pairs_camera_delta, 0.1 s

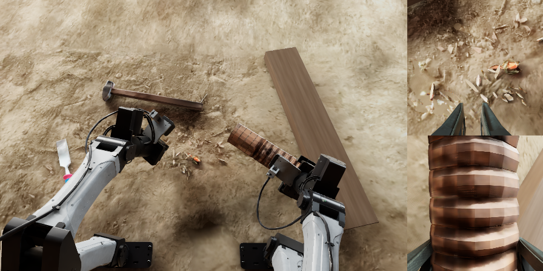R 270 108 770, 2 -22 98, 49 -85 -20, 72. L -127 32 795, 41 2 91, 76 55 -35, 17. Camera 853, 0 -40 -92

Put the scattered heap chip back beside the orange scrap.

R: position x=+23 y=-6 z=-13 rotation rx=-1.6 ry=-7.7 rz=-2.7 grip=-17 | L: position x=-11 y=-9 z=+12 rotation rx=-3.2 ry=-5.5 rz=+5.1 grip=+1
